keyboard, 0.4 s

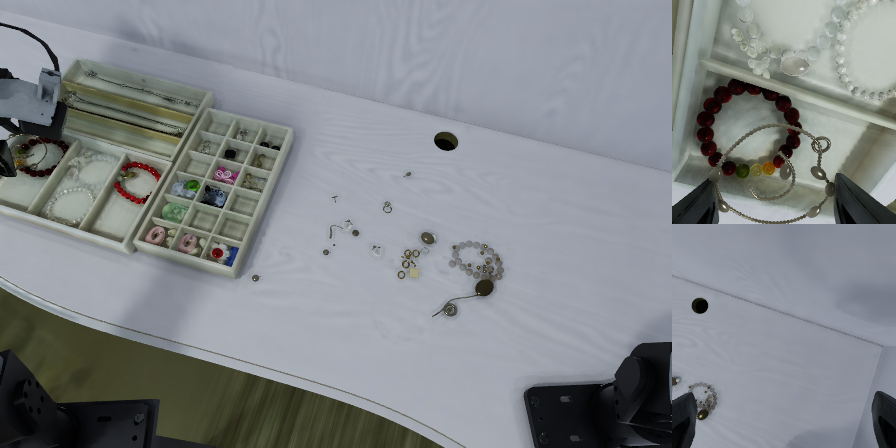R 372 261 327, -1 89 46, 100 -2 5, 98. L -407 514 370, 0 100 -1, 7 -1 -100, 65. Camera 567, 3 89 46, 100 -3 0

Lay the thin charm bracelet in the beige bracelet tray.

L> a1 f11 x4
